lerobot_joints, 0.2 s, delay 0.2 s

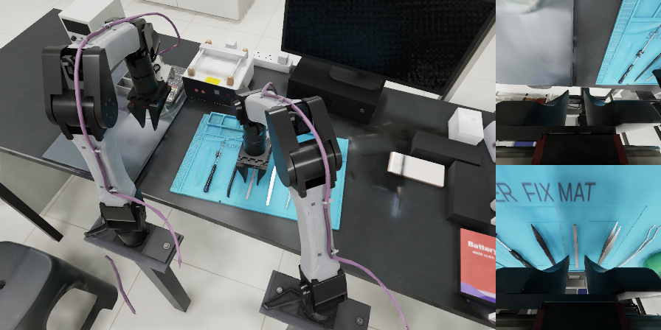R joints 41 123 87 -57 1 34, 259 21 16, -1 -3 -100, 12 -99 3, 31. L joints 17 101 81 -73 0 10, 262 316 122, -4 -1 -100, 12 -99 1, 32. Camera -199 -146 783, 53 21 -82, 36 -93 0
{"right_j1.pos": 40.8, "right_j2.pos": 122.5, "right_j3.pos": 87.4, "right_j4.pos": -56.7, "right_j5.pos": 0.8, "right_j6.pos": 34.4, "right_grip.pos": 36, "left_j1.pos": 17.0, "left_j2.pos": 100.5, "left_j3.pos": 81.5, "left_j4.pos": -73.0, "left_j5.pos": 0.2, "left_j6.pos": 10.1, "left_grip.pos": 36}

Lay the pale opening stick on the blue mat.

{"right_j1.pos": 40.8, "right_j2.pos": 114.5, "right_j3.pos": 87.2, "right_j4.pos": -56.6, "right_j5.pos": 0.1, "right_j6.pos": 33.9, "right_grip.pos": 37, "left_j1.pos": 17.0, "left_j2.pos": 100.5, "left_j3.pos": 81.5, "left_j4.pos": -73.0, "left_j5.pos": 0.2, "left_j6.pos": 10.1, "left_grip.pos": 37}
